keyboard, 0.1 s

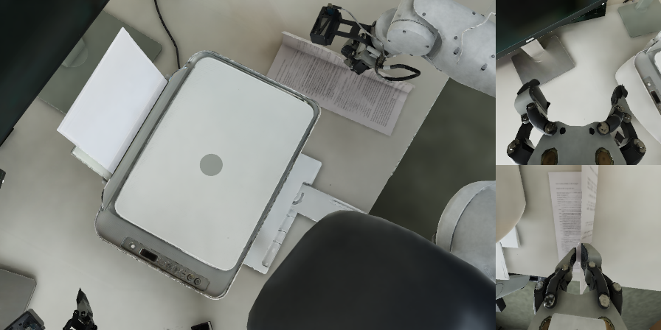R 206 1149 526, -32 94 13, 40 1 92, 8. L -334 1069 18, -54 59 60, 74 -2 67, 120. Camera 1257, 0 97 26, 100 0 0

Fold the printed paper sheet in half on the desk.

R> a2 f1 s4 x8
